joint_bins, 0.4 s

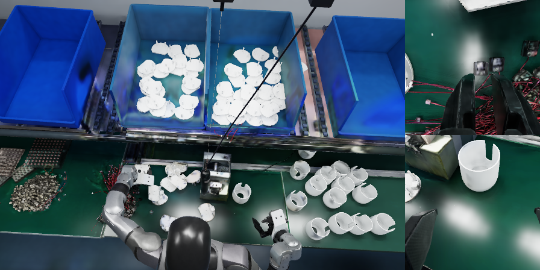R joints 14 -38 -65 -49 10 79 85, 171 -269 157, 73 35 -59, 39 -92 -6, 81. L joints -76 70 -83 33 -12 1 -71, 304 283 34, -1 -1 -100, -100 0 1, 13. Camera -112 -16 1117, 56 1 -83, 6 -100 3

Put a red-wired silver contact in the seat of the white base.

128 128 128 128 128 128 128 255 131 125 127 135 128 124 131 35
